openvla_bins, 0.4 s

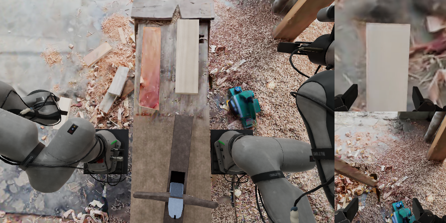R 407 -211 542, 1 -42 91, 100 3 0, 89. L -729 4 1140, -1 9 100, 98 19 -1, 89. Camera 1175, 1 -9 -100

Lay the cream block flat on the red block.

128 128 128 128 128 128 255 129 124 134 128 128 128 255
